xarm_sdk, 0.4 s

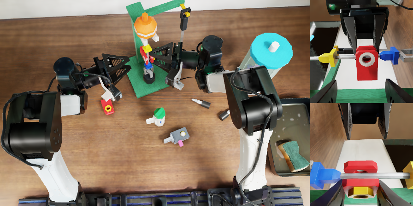R 442 2 172, 15 99 1, 3 -1 100, 34. L 412 86 181, 34 -94 0, 0 0 -100, 52. Camera -1 5 890, 36 0 -93, -4 -100 -1
right.set_servo_cartesian([441.6, 2.1, 171.5, 89.7, -1.5, 171.2])
right.set_gripper_position(308)
left.set_servo_cartesian([412.3, 86.0, 181.0, -90.2, 0.1, -160.1])
left.set_gripper_position(471)

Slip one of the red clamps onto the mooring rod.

right.set_servo_cartesian([445.0, 1.8, 177.1, 89.1, -0.3, 170.7])
right.set_gripper_position(0)
left.set_servo_cartesian([418.7, 76.9, 181.9, -90.2, 0.1, -159.8])
left.set_gripper_position(469)
